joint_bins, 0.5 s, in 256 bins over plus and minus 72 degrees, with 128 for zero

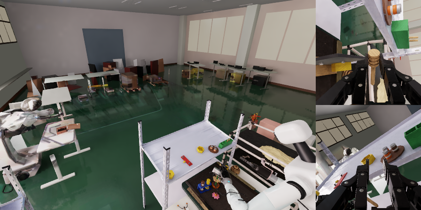R joints 25 -63 -72 70 62 -73 -86, 448 -104 363, 93 30 20, 36 -74 -56, 22. L joints -58 42 81 -80 -56 23 19, 527 56 279, 73 -63 -25, -2 -38 92, 17. Camera -117 1122 1421, 79 -45 -42, -49 -87 0

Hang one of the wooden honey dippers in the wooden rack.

128 128 128 128 128 128 128 56 173 151 65 125 147 113 223 0
